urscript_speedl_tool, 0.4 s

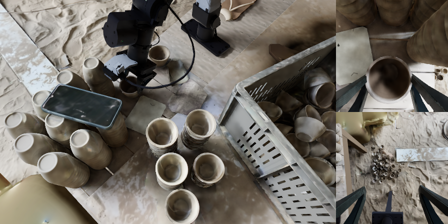R -373 279 767, -35 87 -35, -68 2 73, 93. L -110 540 370, -28 90 -35, -79 0 62, 68. Camera 574, 0 89 45, 100 0 0

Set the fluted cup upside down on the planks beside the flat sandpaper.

speedl(in_tool([0.000, -0.114, 0.044, 0.50, -0.15, 0.11]), a=5) # right
rq_move(44) # right
speedl(in_tool([0.030, 0.004, -0.081, -0.15, 0.04, -0.11]), a=5) # left
rq_move(86) # left
